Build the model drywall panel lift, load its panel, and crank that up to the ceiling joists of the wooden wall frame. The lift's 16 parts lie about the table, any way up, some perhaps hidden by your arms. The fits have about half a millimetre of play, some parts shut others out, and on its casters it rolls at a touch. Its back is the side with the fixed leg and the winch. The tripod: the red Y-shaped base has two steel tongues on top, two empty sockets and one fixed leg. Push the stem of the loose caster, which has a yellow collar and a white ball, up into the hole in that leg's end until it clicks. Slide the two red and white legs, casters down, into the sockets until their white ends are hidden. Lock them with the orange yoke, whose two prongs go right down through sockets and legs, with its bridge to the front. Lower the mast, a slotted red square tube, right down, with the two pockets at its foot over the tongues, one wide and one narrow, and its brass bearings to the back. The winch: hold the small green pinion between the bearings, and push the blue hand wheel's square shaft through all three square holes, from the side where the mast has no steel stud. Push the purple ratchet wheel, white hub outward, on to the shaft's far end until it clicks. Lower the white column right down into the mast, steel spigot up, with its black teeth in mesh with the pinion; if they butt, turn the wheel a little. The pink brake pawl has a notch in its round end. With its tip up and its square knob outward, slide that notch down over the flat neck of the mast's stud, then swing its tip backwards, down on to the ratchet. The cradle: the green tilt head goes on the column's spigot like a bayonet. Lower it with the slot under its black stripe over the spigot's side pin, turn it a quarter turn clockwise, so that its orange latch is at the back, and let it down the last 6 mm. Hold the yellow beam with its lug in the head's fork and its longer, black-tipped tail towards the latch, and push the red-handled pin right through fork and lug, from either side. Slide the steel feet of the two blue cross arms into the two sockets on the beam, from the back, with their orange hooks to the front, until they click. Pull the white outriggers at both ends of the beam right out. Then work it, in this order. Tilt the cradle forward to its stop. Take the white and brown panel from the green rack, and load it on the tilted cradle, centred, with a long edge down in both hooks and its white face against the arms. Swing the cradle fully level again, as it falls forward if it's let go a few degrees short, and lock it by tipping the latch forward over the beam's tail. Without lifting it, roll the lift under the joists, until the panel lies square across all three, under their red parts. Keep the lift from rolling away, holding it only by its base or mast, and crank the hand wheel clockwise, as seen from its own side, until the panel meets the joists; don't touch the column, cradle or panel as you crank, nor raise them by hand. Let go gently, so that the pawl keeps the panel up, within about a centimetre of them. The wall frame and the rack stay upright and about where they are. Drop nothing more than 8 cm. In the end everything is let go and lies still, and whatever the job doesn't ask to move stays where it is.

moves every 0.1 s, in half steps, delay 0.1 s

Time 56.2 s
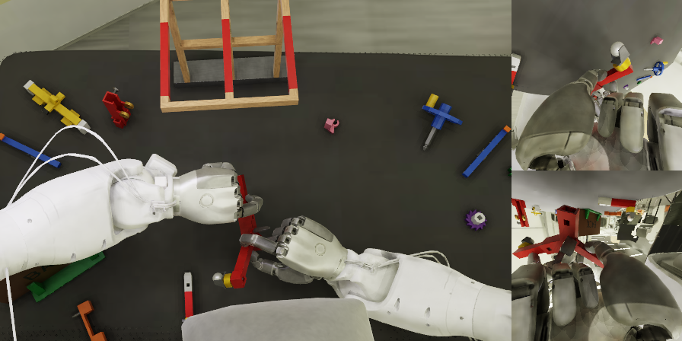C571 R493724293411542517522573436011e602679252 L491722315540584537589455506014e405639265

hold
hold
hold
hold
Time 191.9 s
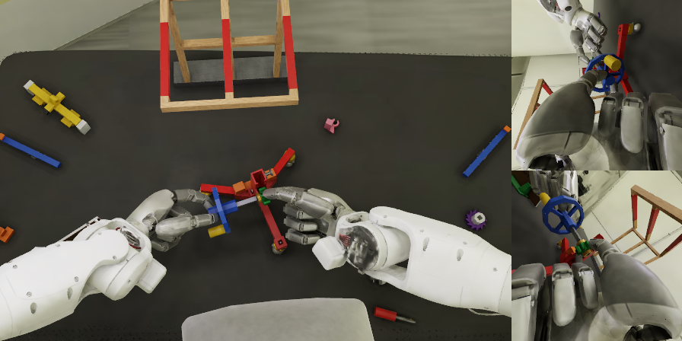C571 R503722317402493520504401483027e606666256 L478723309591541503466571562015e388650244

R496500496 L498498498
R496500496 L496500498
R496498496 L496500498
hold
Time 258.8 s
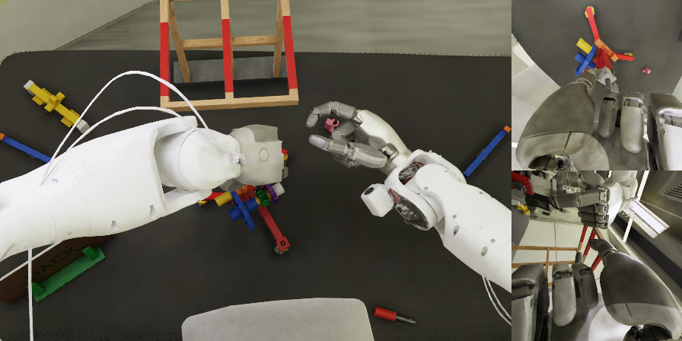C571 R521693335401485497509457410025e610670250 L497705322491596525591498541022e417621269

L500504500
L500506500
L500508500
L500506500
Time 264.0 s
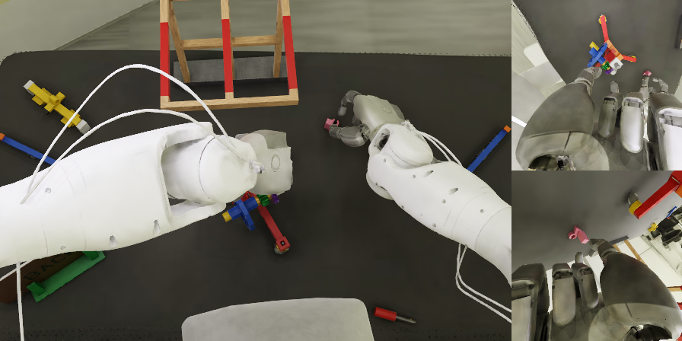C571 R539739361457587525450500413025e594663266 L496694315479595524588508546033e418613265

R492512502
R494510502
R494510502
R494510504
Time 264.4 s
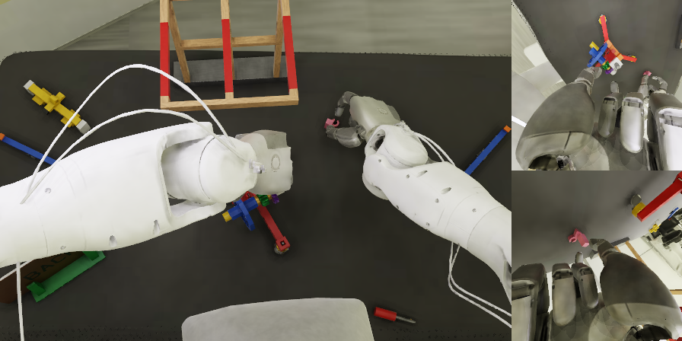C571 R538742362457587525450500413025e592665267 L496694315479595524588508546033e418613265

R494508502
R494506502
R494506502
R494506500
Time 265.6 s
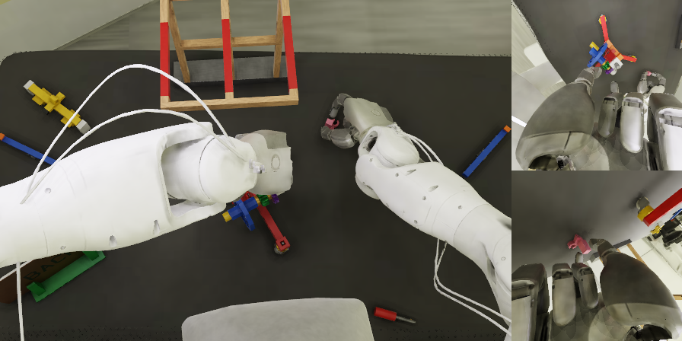C571 R536746363457587525450500413025e587667269 L496694315479595524588508546033e418613265

R496502500500498500484
R498500500500498500484
R500500500500500500495
hold
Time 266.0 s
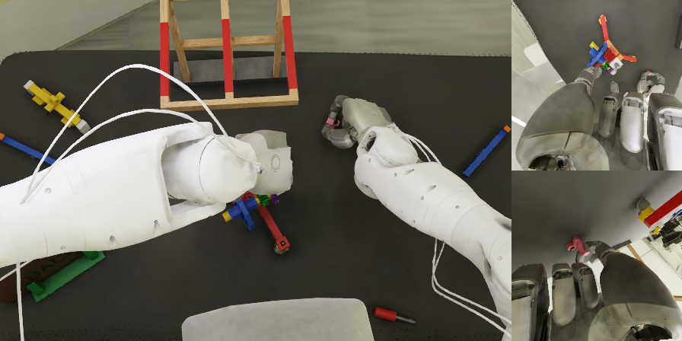C571 R536747363457587525451500413011e587667269 L496694315479595524588508546033e418613265

hold
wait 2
R500500500500500500489
R500500500500500500489
R500500500500500500494
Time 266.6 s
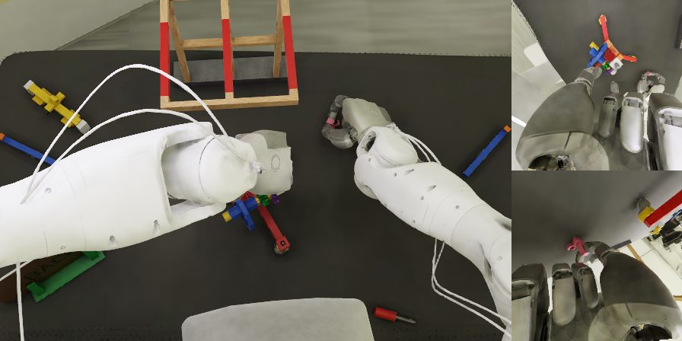C571 R536746363457587525451500413009e587667269 L496694315479595524588508546033e418613265

R500500500500500500494
R500500500500500500494
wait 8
R496470496496502504494 L500502498
R492440494494502506494 L500502498498502500500
R487420487485508513494 L502506494498506498500
R479414477477512521494 L507508488498510494500
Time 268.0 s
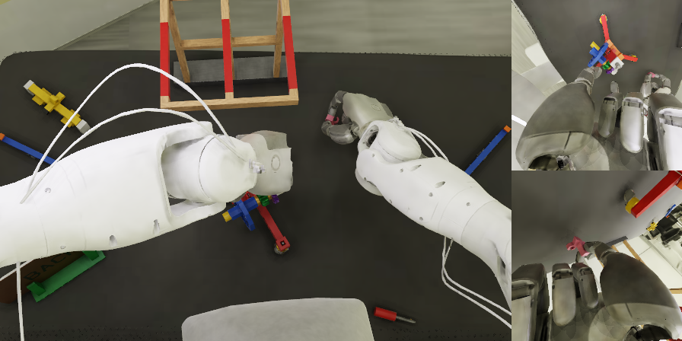C571 R534740362455586523450497413009e590664269 L496694315479595524589508546033e418613265

R474412470470514528494 L507512484494512494500
R468412464466516532494 L507514482494512494500
R466416464464516534494e518452495 L507512482494514492500
R466424464464514534494e512452497 L509512481494514492500
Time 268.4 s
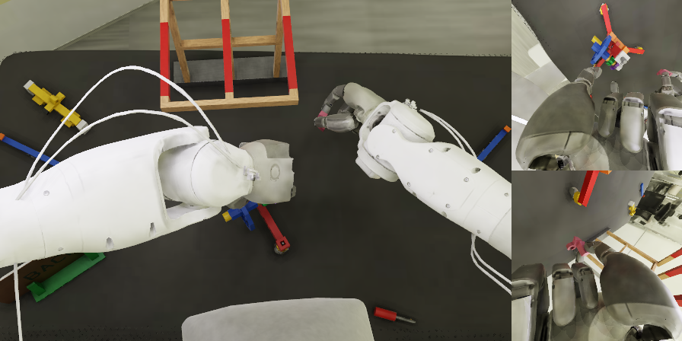C571 R528721355440579509445467423009e597656266 L498697312485596523592505538033e417615265

R466434464464514534494 L509514481494514492500
R466446462462514534494 L507514480494514492500
R464460462464514534494 L507514482494514492500
R464470464464516534494 L507514480494514492500
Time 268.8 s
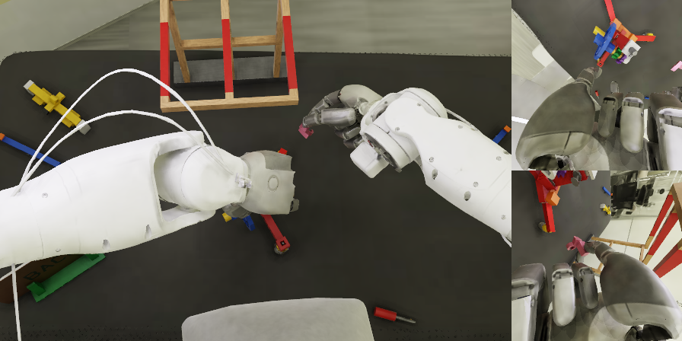C571 R519706346419558495453429447009e599648265 L500700307495598520596500527033e415618266

R466484462464516536494 L507512482494514492500
R466492462466514536494 L509512483494514492500
R466506462464514536494e502508498 L509514483494514492500
R464512462464516536494e500508500 L507514480494514494500
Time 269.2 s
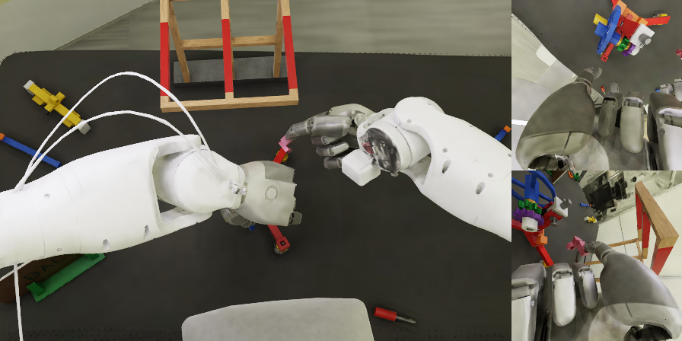C571 R511703337405531493471407475009e601648265 L502702303503599516598494516033e414620267

R464518462466516536494 L507512480494514494500e508498504
R466524462466518536494 L509512483494514492500e510498505
R481514479481510519494 L505508490498508496500
R496504498496502504494e496494504 L500504498
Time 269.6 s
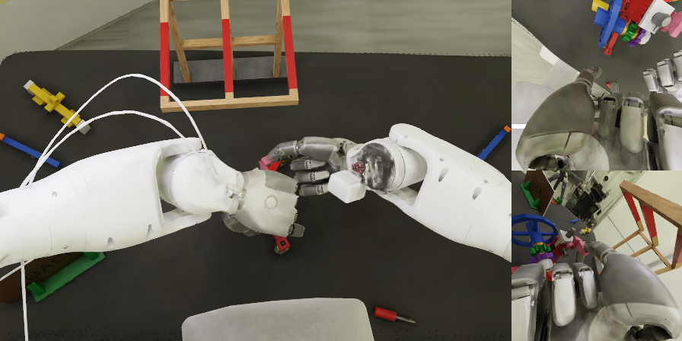C571 R504707330400506499494400500009e601653264 L504705300510599512599489508033e416621268

Re496488504
hold
hold
hold
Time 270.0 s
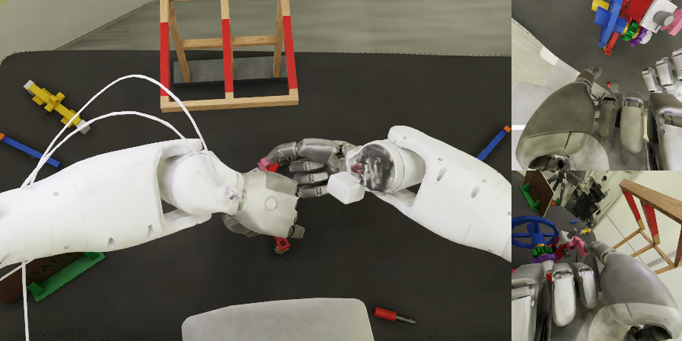C571 R504707329400504500496400502009e601652264 L504705299510599512599489507033e416621268

hold
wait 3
R502502500498500498494
R504506500
R502508500498500496494
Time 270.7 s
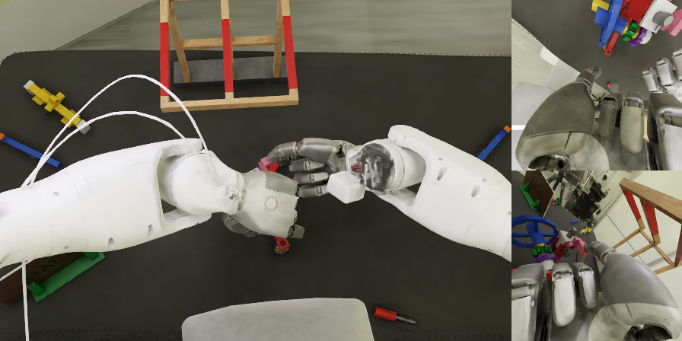C571 R504707329400505500495400503009e601651264 L504705299510599512599489507033e416621268

R502508500e489476509
R502506500e489472511
R500502502
R500504500
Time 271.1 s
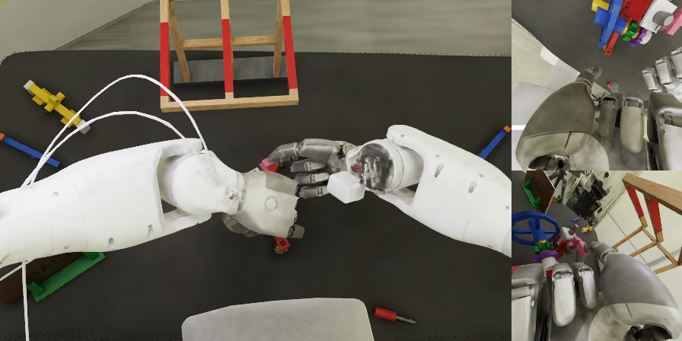C571 R504709329400507500493400504009e599648265 L504705299510599512599489507033e416621268

R500506500
R500506500e490482507
R500506500e487478509
R500504502
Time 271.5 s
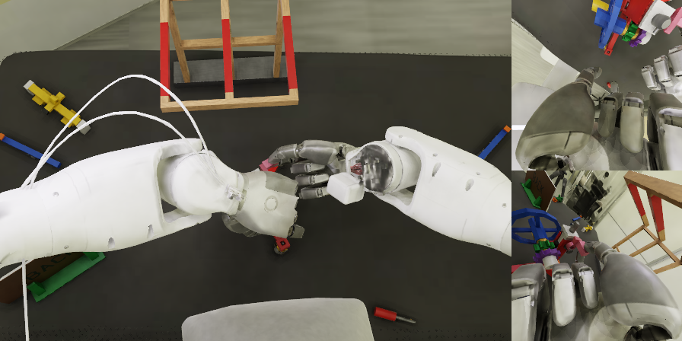C571 R505710329400507500493400504009e598647266 L504705299510599512599489507033e416621268

R500504500
R500506500
R500508500
R500506498e490482507
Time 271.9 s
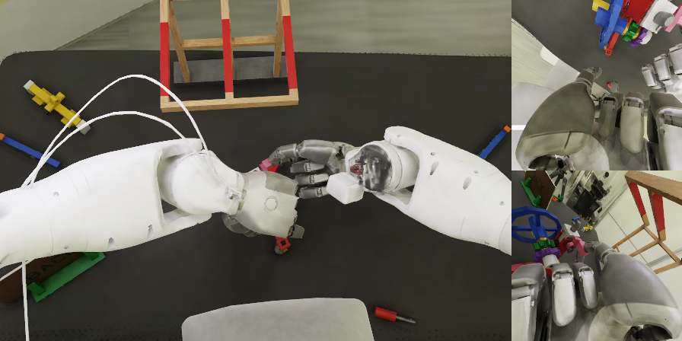C571 R504711330400507500493400503009e597646267 L504705299510599512599489507033e416621268

Re490482507
hold
hold
hold
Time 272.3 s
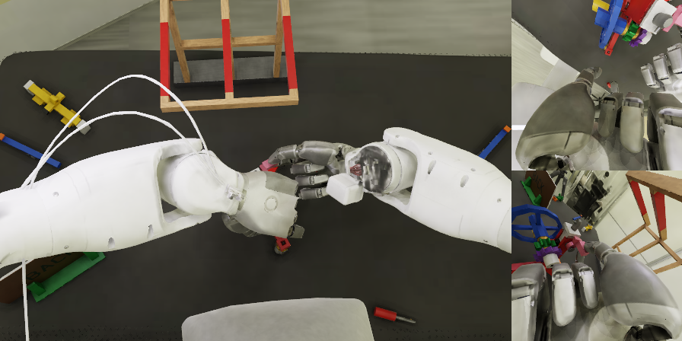C571 R505712330400507500493400503009e596644268 L504705299510599512599489507033e416621268

R500504500
R500506500
R500504500
R500504500
R500508500e488488507
R500506500e488484507
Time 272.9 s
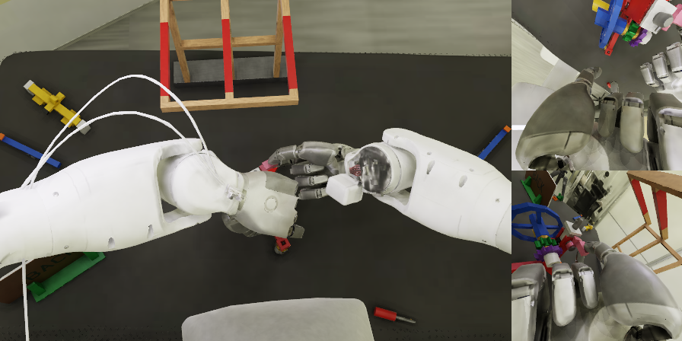C571 R504713330400506500494400503009e596644268 L504705299510599512599489507033e416621268

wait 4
R500500500
hold
hold
hold
R502498498514500507494
R502498496527500516494
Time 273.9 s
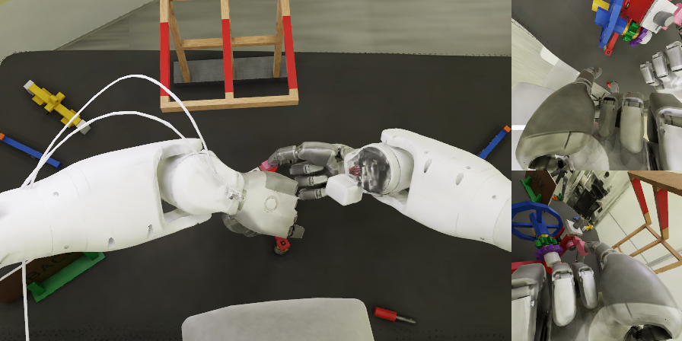C571 R504713330400506500494400501009e594643269 L504705299510599512599489507033e416621268

R502498494531500518494
R504498494531500518494
R504498494529500518494
R504498494529500518494
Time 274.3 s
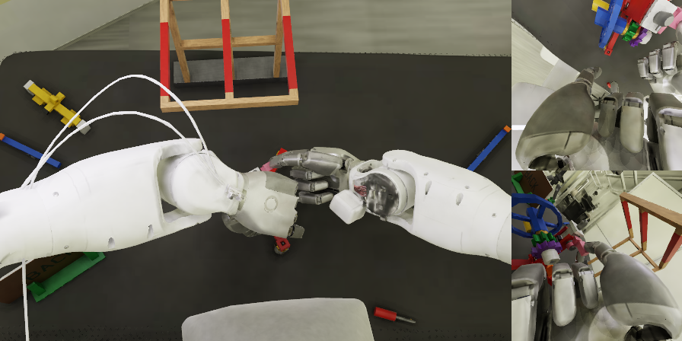C571 R505712329400492500508403478009e597648267 L504705299510599512599489507033e416621268

R504500494531500518494
R502500494531500516494
R502500494529500516494
R502502494529500518494
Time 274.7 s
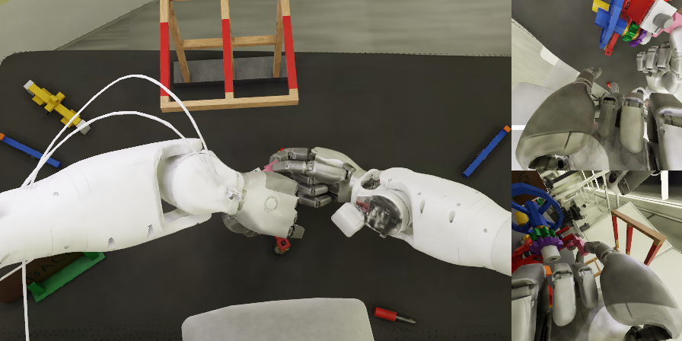C571 R506712328402480497520413456009e597654266 L504705299510599512599489507033e416621268

R502502492529500518494
R502502492529500516494
R502504494531500516494e495558488
R502504494531500518494e493566482
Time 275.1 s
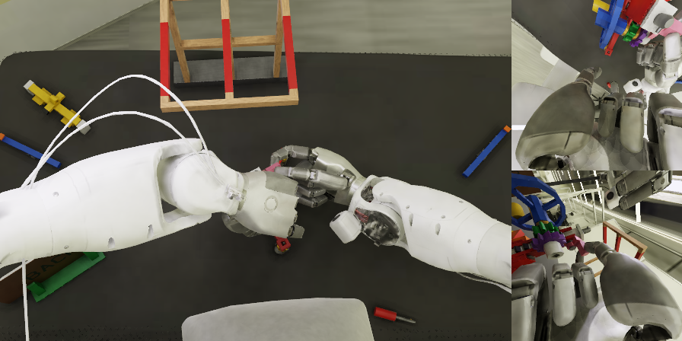C571 R506712327405470492529426439009e595660266 L504705299510599512599489507033e416621268

R504504492529500518494
R502504492529500518494
R502506494529500518494
R504508494527500518494
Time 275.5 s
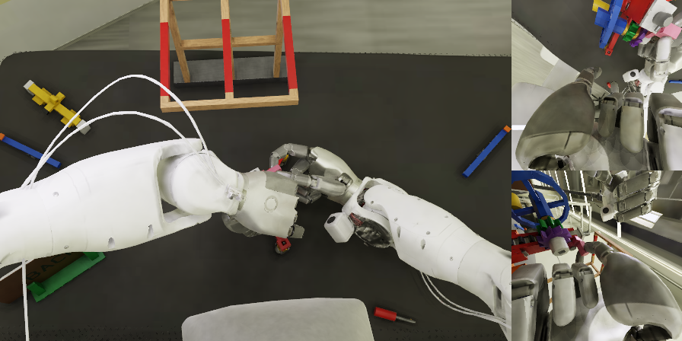C571 R507712325410460481538450422009e593678260 L504705299510599512599489507033e416621268

R502506494515500511494
R500504496
hold
hold
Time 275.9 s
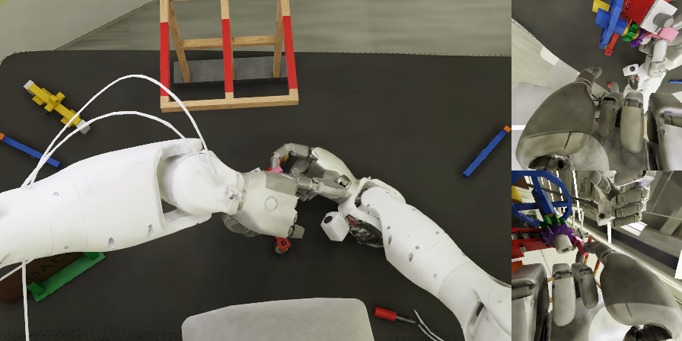C571 R507712325413456478541461418009e589690253 L504705299510599512599489507033e416621268

hold
R500502500498500498519
R500502500498500498519
R502502500500500500511
hold
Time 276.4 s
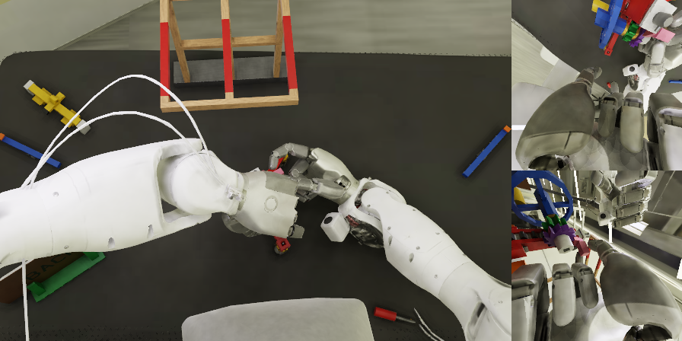C571 R507713325413457478541460418021e589690253 L504705299510599512599489507033e416621268

hold
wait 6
R506502500
R512506503
R512506503500500498500
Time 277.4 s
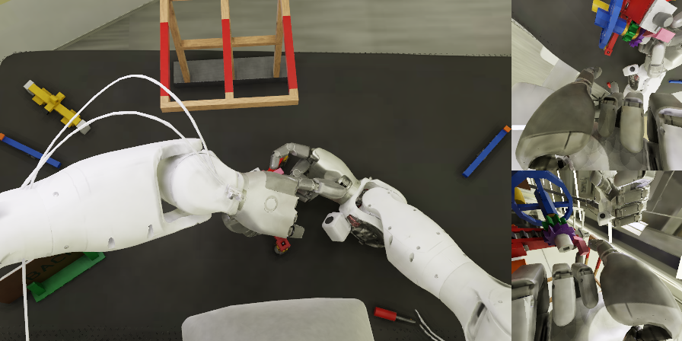C571 R508713325413456478541460418022e589691253 L504705299510599512599489507033e416621268

R510504503
R510504503e497520482
R508504502500500498500e493526478
R504506498
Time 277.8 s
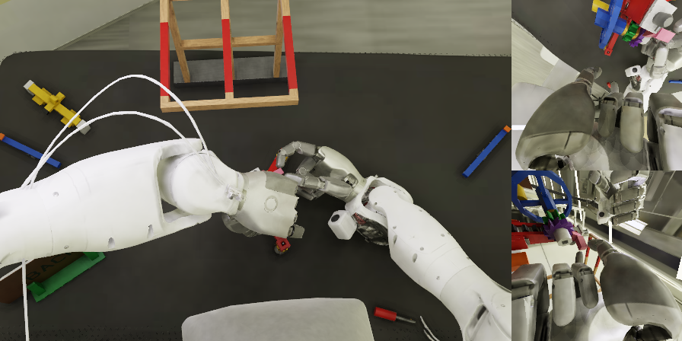C571 R510714326412457477541460418022e589692251 L504705299510599512599489507033e416621268

R504504500
R506504500
R506502500500498498500e495514486
R506502502e493518484
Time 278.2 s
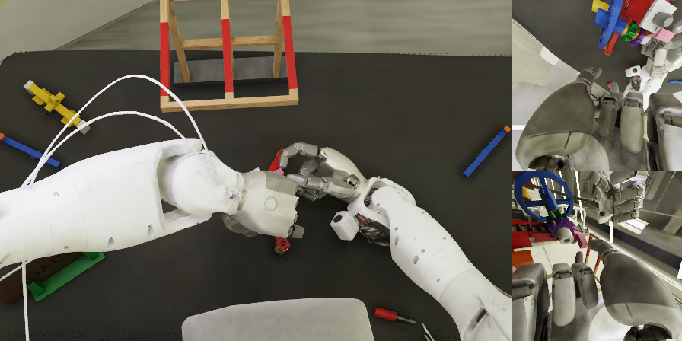C571 R512715326412458478540459418022e589694250 L504705299510599512599489507033e416621268

R504506500
R504504500500500498500
R506502500
R506504502
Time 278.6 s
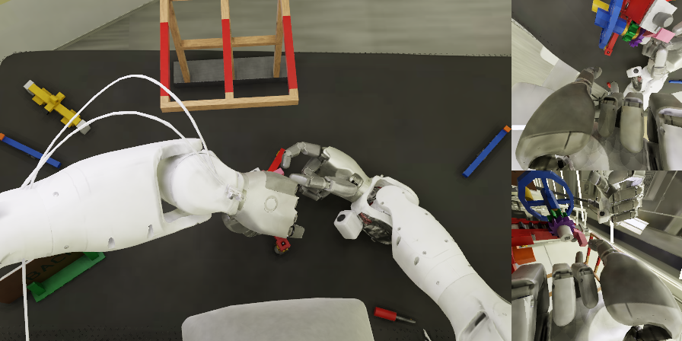C571 R513716326412459477540458418022e588696248 L504705299510599512599489507033e416621268

R506504502500500498500e493514488
R504502500e491516483
R504504500498500498500
R504502500
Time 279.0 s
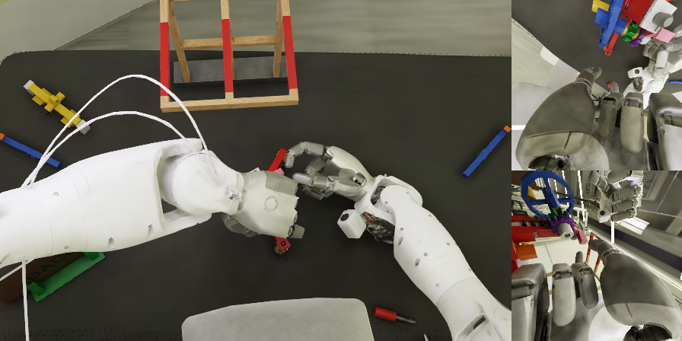C571 R514716326411460477540458418022e587698246 L504705299510599512599489507033e416621268

hold
hold
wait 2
R527494478513496481500 L492496504502500498500
R555490453526494464500 L484492507504500496500
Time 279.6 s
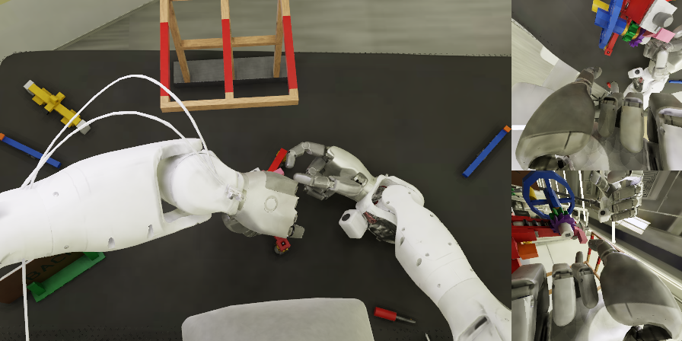C571 R516716325410464476539458418022e589696245 L504705300510599512599489507033e415621268

R563490454531494460500 L481492509504498494500
R553488457532492460500 L481492509504498494500
R538486464534492462500e554466469 L481492509506500496500e491486487
R528484470534492464500e542470472 L483492509506500496500e495484488
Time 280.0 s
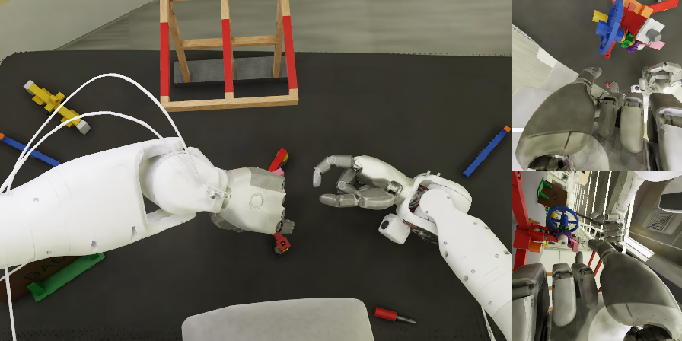C571 R526713316406499466533468411022e605688239 L500703301514598515599485507033e411621265

R513486477536492466500 L485492509504498496500
R505486482538492466500 L483492509504498496500
R495486484538490470505 L484492507504500496500
R489490487540490472505 L486494507504500496500
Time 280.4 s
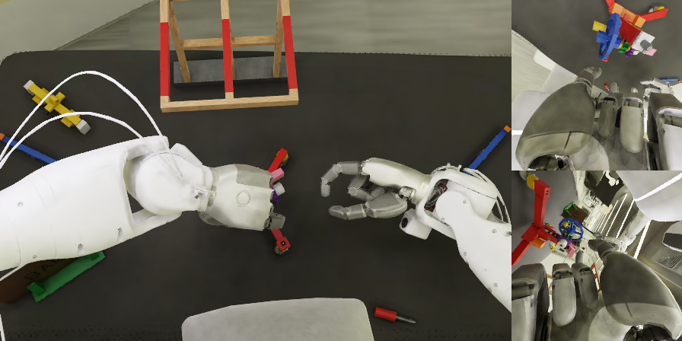C571 R529710310412532464533486407023e612682235 L496702303516597519598482507033e409619263

R483494487542488472500 L486494507504500496500
R479498487542486474500 L486492507504500496500e497486488
R479502487542484476500 L484492507504500496500e499482488
R479506485542482476500 L486494507504498496500
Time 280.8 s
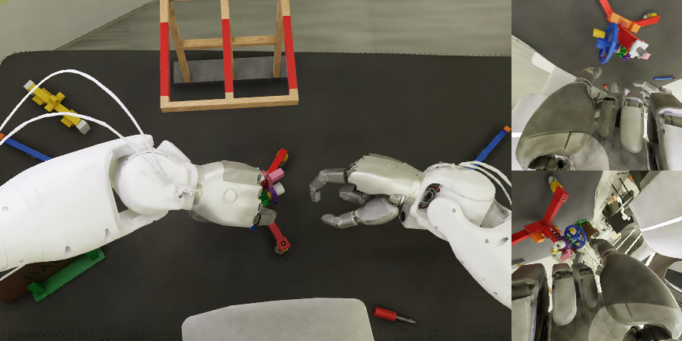C571 R525709307423557470540505408026e614678236 L493701305519596522598480506033e407619260

R481512481539478478500 L485494509504498496500
R483516477539476478500 L485492509504500496500
R488522473537472480505 L486492507504500496500
R490526471535470482505 L486494507504498496500
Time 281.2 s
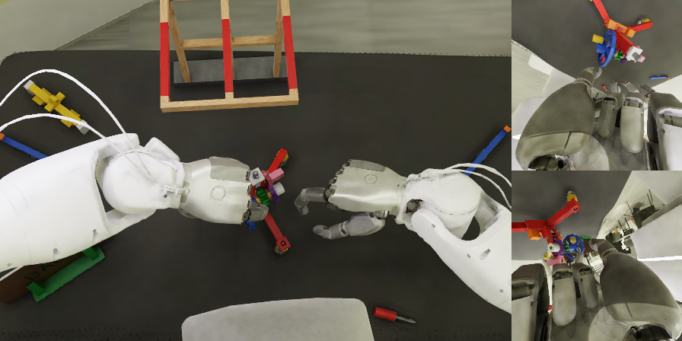C571 R521713302442579481559525423027e615676238 L490699307521594525597476506033e405618258

R492528473535468482500 L486494507504500496500e499488490
R496530474533466482500e501476520 L486492507504500496500e501484490
R495530476531464482500e502456534 L486492507504498496500
R499528480529462482500 L486494507504498496500
